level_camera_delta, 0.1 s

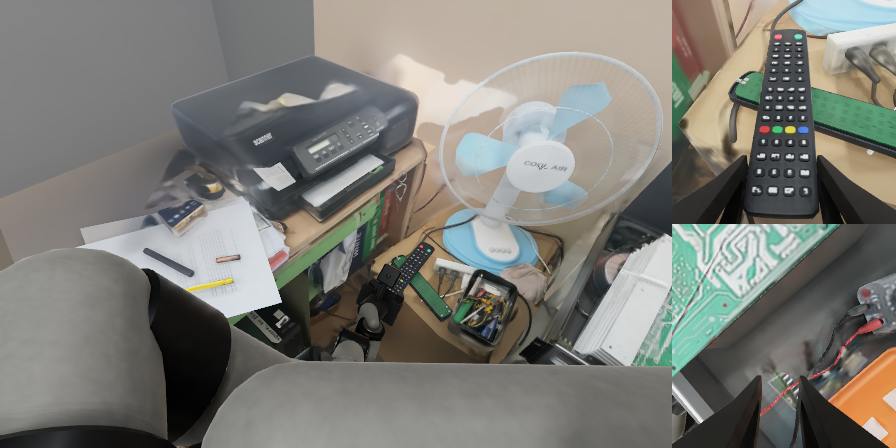R 626 423 66, -4 87 50, 100 0 9, 24. L 160 729 457, 55 38 74, 80 1 -60, 43. Base. Camera 569, 1 73 68, 100 -2 0

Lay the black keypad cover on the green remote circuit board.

R500499500500500500501 L500504500500500500494
